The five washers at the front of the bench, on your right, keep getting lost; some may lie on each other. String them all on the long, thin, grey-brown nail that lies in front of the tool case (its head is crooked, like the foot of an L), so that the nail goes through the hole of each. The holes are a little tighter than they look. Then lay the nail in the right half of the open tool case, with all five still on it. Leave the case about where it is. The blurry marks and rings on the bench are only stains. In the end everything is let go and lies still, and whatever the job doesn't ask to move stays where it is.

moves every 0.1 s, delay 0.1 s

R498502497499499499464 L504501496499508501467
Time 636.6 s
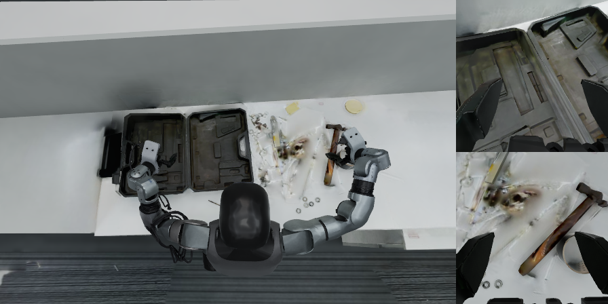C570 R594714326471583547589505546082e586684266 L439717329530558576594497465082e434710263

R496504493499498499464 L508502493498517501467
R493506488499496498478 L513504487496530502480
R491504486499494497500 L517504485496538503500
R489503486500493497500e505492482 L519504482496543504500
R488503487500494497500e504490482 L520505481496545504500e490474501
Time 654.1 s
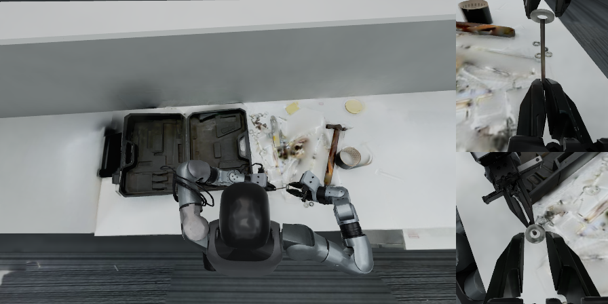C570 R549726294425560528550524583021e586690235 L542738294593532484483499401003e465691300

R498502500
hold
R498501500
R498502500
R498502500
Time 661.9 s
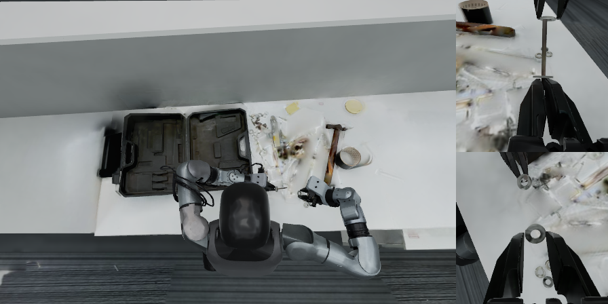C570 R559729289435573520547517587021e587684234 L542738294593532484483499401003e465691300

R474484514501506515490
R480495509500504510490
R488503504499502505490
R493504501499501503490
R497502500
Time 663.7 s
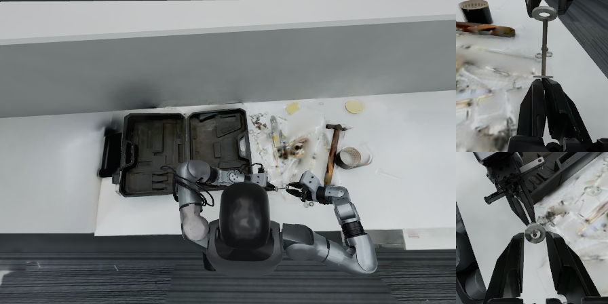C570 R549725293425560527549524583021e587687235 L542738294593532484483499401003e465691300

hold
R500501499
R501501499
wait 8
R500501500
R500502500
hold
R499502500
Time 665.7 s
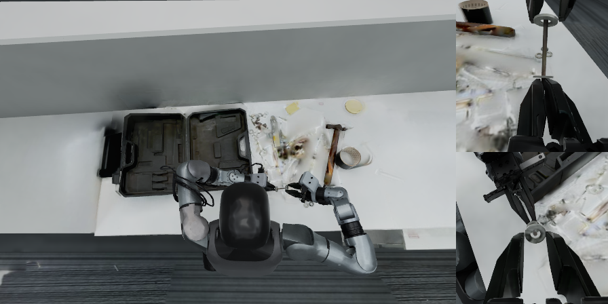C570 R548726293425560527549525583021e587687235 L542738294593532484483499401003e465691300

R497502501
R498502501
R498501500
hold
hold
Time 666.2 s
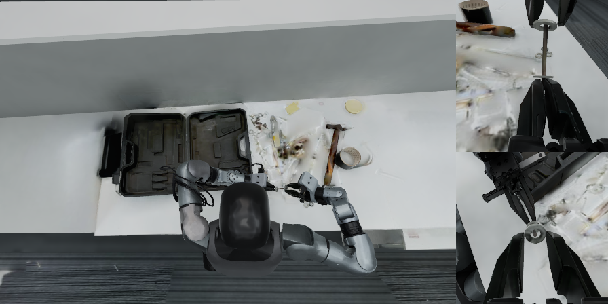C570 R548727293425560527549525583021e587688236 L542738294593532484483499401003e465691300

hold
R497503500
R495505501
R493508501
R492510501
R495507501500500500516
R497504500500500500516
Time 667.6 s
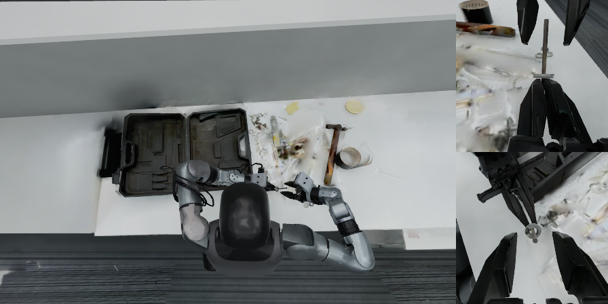C570 R546731294425560527550524583035e587689237 L542738294593532484483499401003e465691300

R520513487499492485500
R527517487500489480500
R536523488499487476500
R540527491499486474500
R542529491499486474500
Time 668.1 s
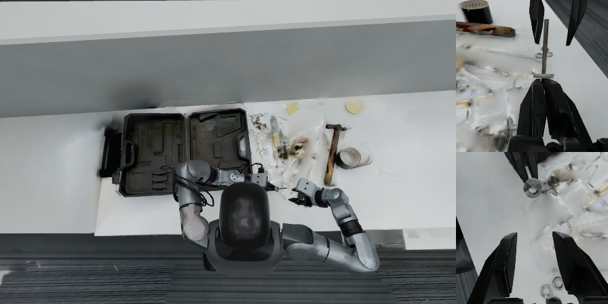C570 R556738288440578516542514590035e587684236 L542738294593532484483499401003e465691300

R542530490498486474500
R543530489498486473500
R543530489498485473500
R537526491498488477500
R531522491498490481500
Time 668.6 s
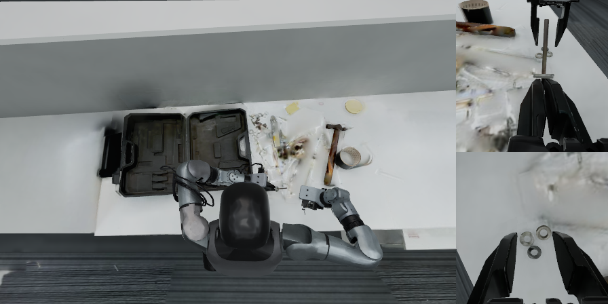C570 R573750284471596504525503597035e588681241 L542738294593532484483499401003e465691300

R522515493498494487500
R516511494498496491500
R509505497499498495500
R506502498499499497500
R504501499
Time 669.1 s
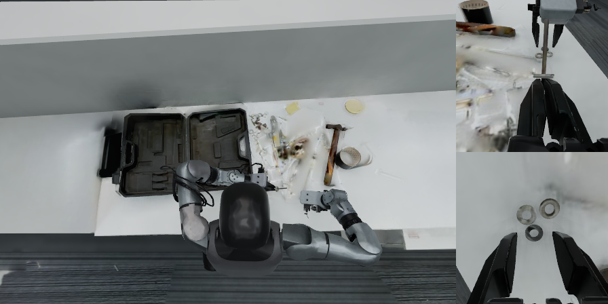C570 R580755282486599501516501599035e589681243 L542738294593532484483499401003e465691300

R503501499
R504500500
R504500499
R503500500
R503500500
R503500500
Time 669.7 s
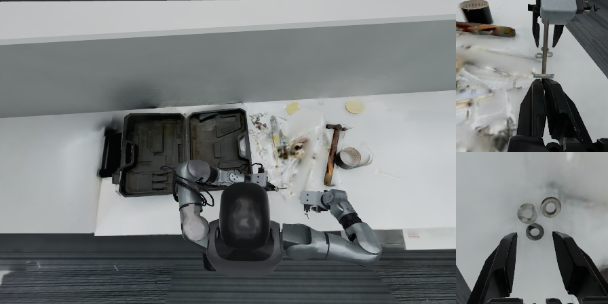C570 R580755282486599501516501599035e589681243 L542738294593532484483499401003e465691300

R503500499
R503500499
R503500499
R503500500
R503500500
R503502499
R503504498
R503505498
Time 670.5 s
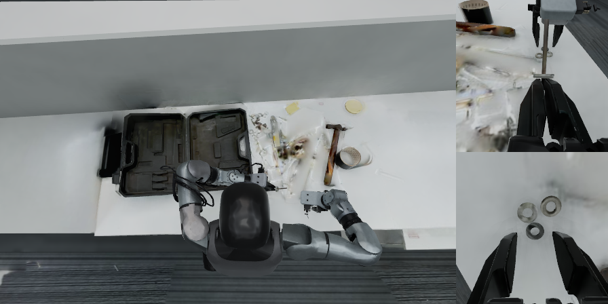C570 R581755282486599501516502599035e589681243 L542738294593532484483499401003e465691300

R502505499
R502505500
R501505499
R501504499
R502502499
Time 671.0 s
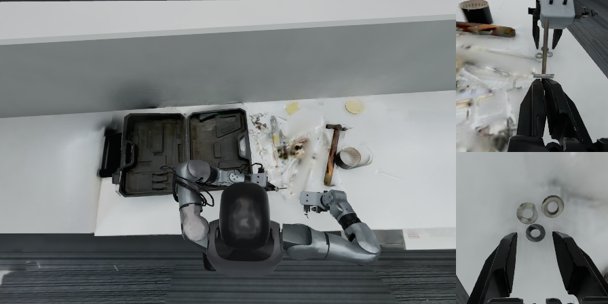C570 R581757282487599501516501599035e589683243 L542738294593532484483499401003e465691300

R502502498500501499475
R502502498500501500475
R501502497499501500486
R501502497499501500492
R501502497499501500492
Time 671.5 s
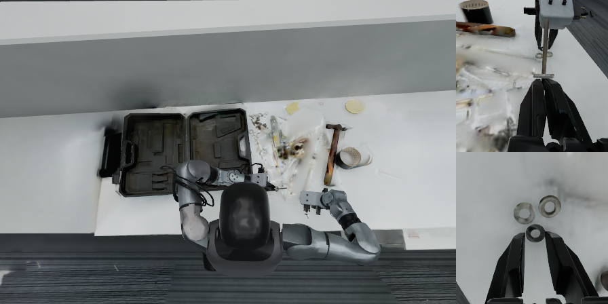C570 R581757283487599502516500599019e589682243 L542738294593532484483499401003e465691300

R501502497499501500492
R501494497499503503490
R500487497499505507490
R490474502501508514490
R480465511503511520490
R471460515504513523490
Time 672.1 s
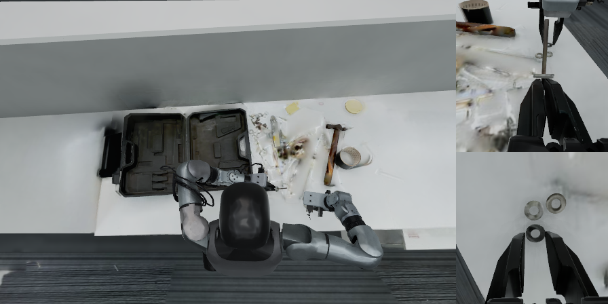C570 R580753280478597501522504597019e588680241 L542738294593532484483499401003e465691300

R465459516504513525490
R463459515504514525490
R464460513503514525490
R464459513503514525490
R464460512502514526490
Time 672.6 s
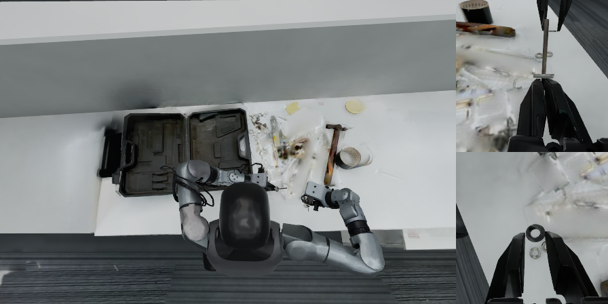C570 R565736286446583513539511591019e587680236 L542738294593532484483499401003e465691300

R466465513501513525490
R468470516501512523490
R475483514501509516490
R481494510500506511490
R488502505499503506490
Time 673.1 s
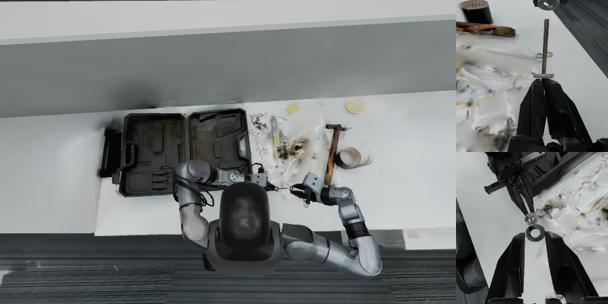C570 R552724292427563526548521585019e587682234 L542738294593532484483499401003e465691300

R493504502498502503490
R497503500
R498501499
hold
hold
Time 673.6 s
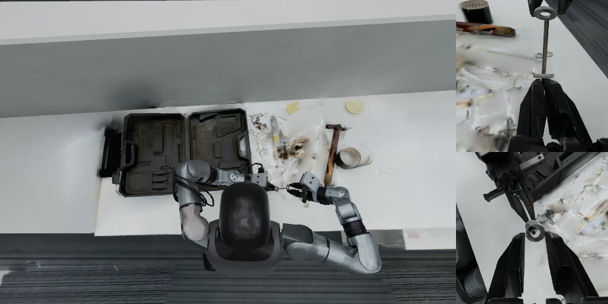C570 R549725293425561527549523584019e587683236 L542738294593532484483499401003e465691300

hold
hold
R500500500
R500501499
R499502499
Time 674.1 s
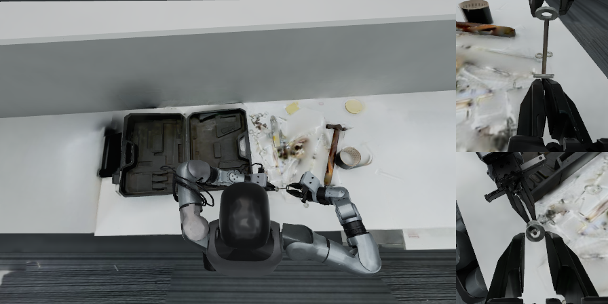C570 R549725293425561527549524584019e587683236 L542738294593532484483499401003e465691300

R499502500
R499502500
R499502500
R499502501
R499502501
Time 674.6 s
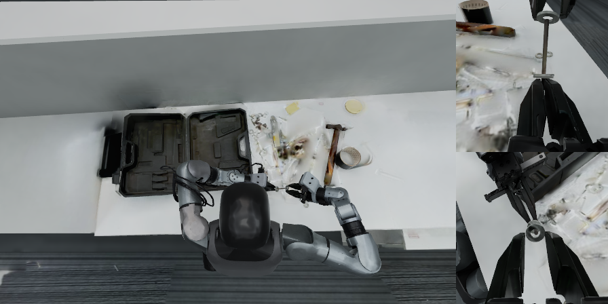C570 R549726293425560527550525583019e587683235 L542738294593532484483499401003e465691300

R499502501
R499503500
R499503501
R498503501
R499502500
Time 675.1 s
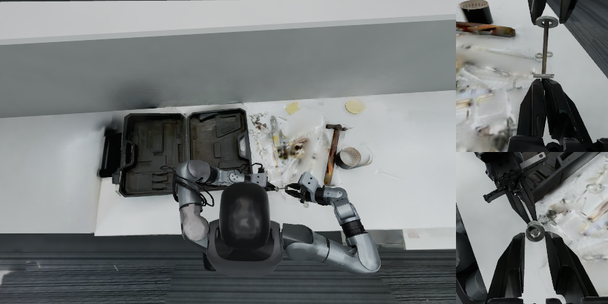C570 R548727293425560527550525583019e587684236 L542738294593532484483499401003e465691300

hold
hold
hold
hold
R498503501
R496506501
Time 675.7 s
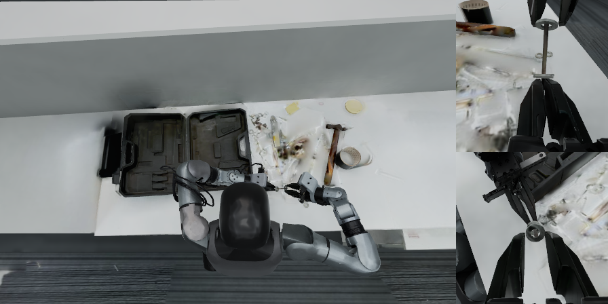C570 R548727293425560527550524583019e587684236 L542738294593532484483499401003e465691300

R494509502
R493511501
R495508501500500500517
R497504500500500500517
R499501500500500500512
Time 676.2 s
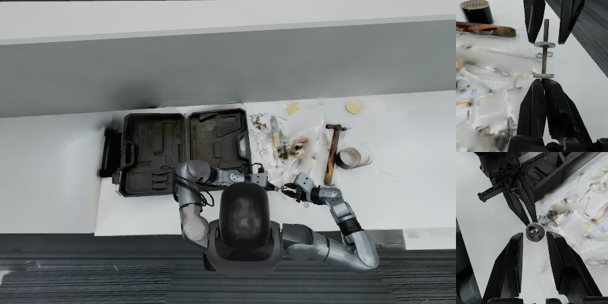C570 R546730294425560527550524583028e588685237 L542738294593532484483499401003e465691300

hold
hold
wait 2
R505503496498501497500
R510506493497503493500
R518512489494505487500
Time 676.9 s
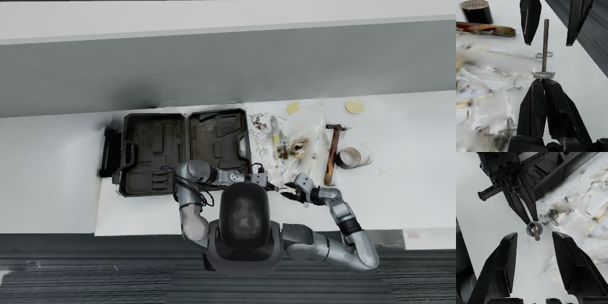C570 R546731293426562527551525583035e588685237 L542738294593532484483499401003e465691300

R524515488493507482500
R529522488491508479500
R532526490490509477500
R534529490489509476500
R535530488488510476500
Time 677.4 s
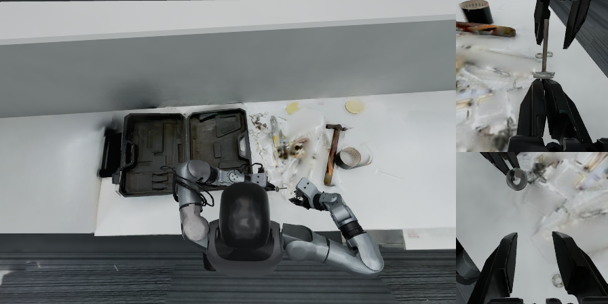C570 R557740288449582525565518573035e588680236 L542738294593532484483499401003e465691300

R535531486487511476500
R535532485487511476500
R529528484487510480500
R526524484489509484500
R518518484491507489500
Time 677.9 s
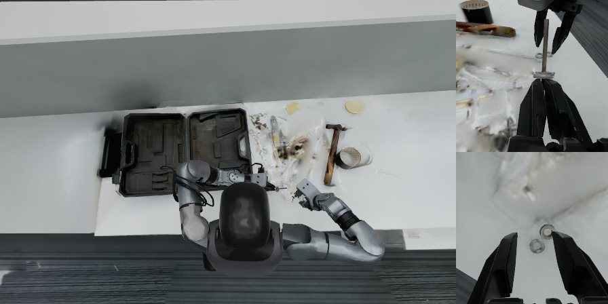C570 R571751285483597517578503563035e589678243 L542738294593532484483499401003e465691300

R514514485492505492500
R507507490495503496500
R505504493497502498500
R502502495
R502501498
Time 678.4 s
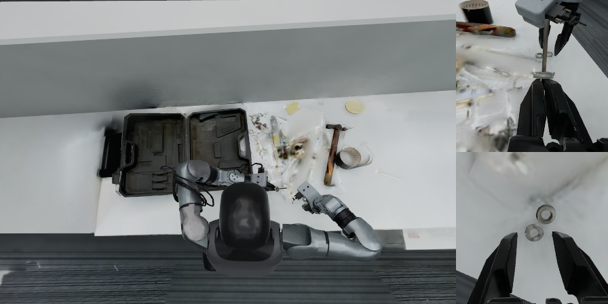C570 R575755281492599510581501559035e589680245 L542738294593532484483499401003e465691300

hold
hold
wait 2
R501502498
R501504497
R500505497
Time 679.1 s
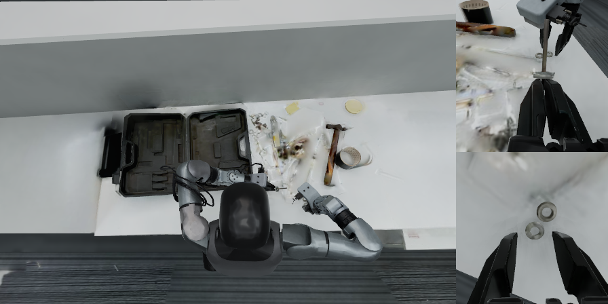C570 R575755280492599510582501558035e589680245 L542738294593532484483499401003e465691300

R501506498
R501505499
R501504499
R501503499
R501502499
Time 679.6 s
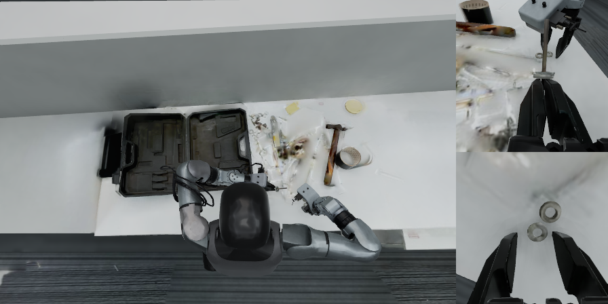C570 R575757280491599510582501558035e589682245 L542738294593532484483499401003e465691300

R501502499499500499476
R501502499499500499476
R500502498499500500486
R500502496499500500491
R500502497499500500491
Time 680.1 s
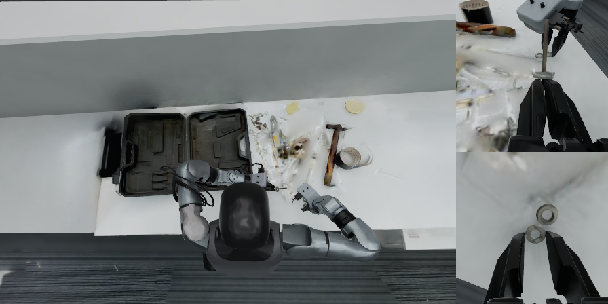C570 R575757281492599511581500558020e589682245 L542738294593532484483499401003e465691300

R500502496499500500491
R499494497500499504490
R499485497502497508490
R489470505508493515490
R479458519514490521490
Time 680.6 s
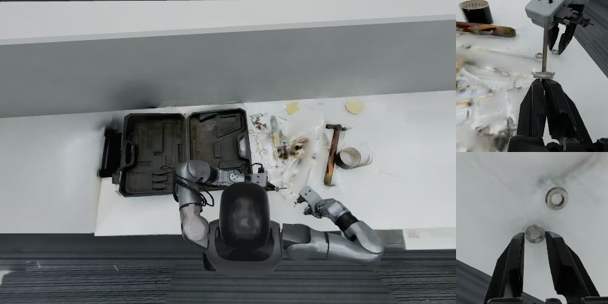C570 R575755276486599508581507558020e589678242 L542738294593532484483499401003e465691300

R470449531520488525490
R468448529519487525490
R467450522517487525490
R467451518515487525490
R468457518514489524490
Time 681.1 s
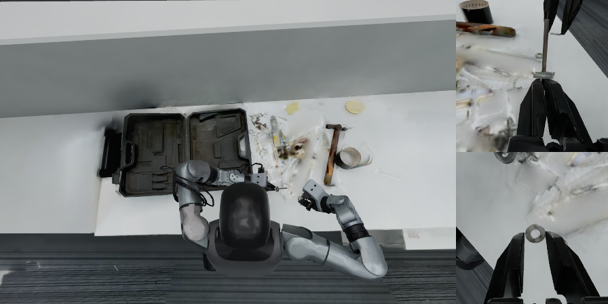C570 R562736285449583524565519573020e587676233 L542738294593532484483499401003e465691300

R468461518512490524490
R473477515509493518490
R478491511505496514490
R486501506502498507490
R492504502500500504490
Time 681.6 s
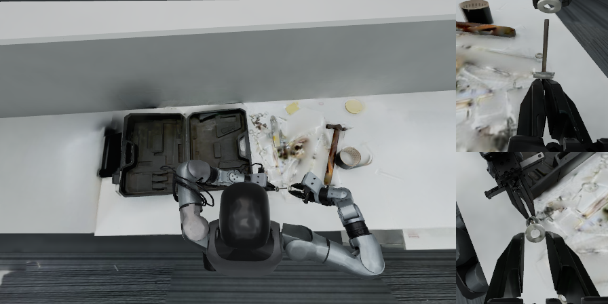C570 R550724292426562527550522584020e587679235 L542738294593532484483499401003e465691300

R496503500
R498500500
hold
R499498501
R499498501
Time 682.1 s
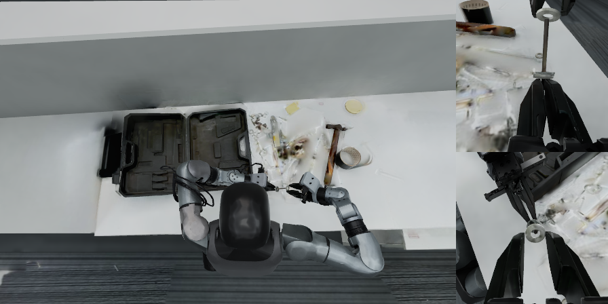C570 R549725293425561527550523584020e588680236 L542738294593532484483499401003e465691300

R499499501
R499499501
hold
hold
hold
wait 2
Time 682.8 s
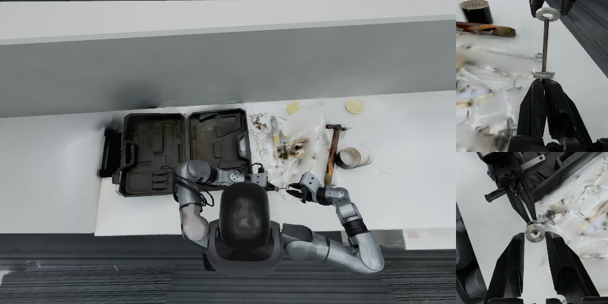C570 R549725293425560527550524584020e588680236 L542738294593532484483499401003e465691300

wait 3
R499501500
R499502500
R499502500
R499502500
R499502500
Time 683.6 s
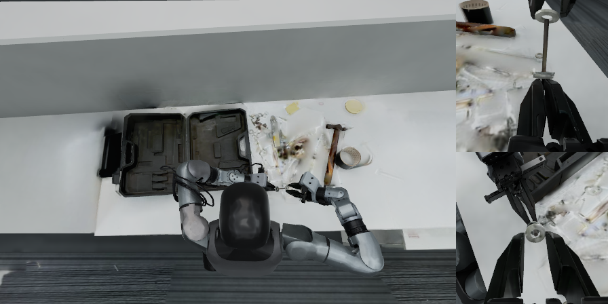C570 R549726293425560528550524583020e588680236 L542738294593532484483499401003e465691300

R499502500
R499502500
R499502500
R499502500
R498503500
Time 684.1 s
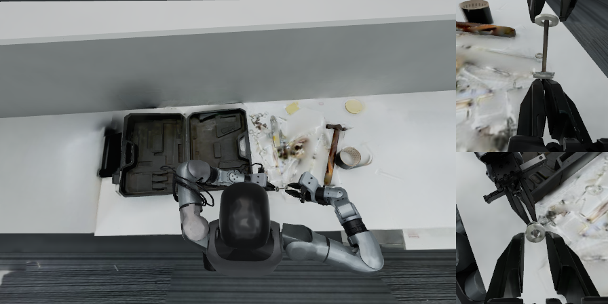C570 R548726293425560528550524583020e588680237 L542738294593532484483499401003e465691300

R498503501
R499502500
hold
hold
hold
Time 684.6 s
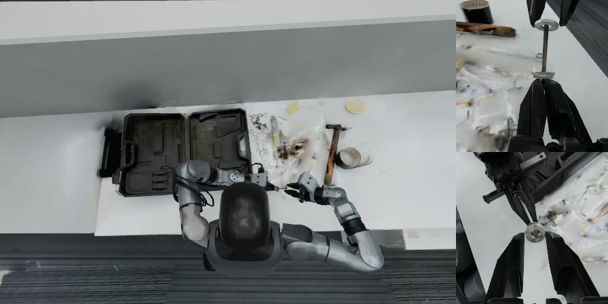C570 R548727293425560527550524583020e588680237 L542738294593532484483499401003e465691300

R498503501
R496506501
R494509501
R493510501
R495508500500499500516
R497504500500500500516
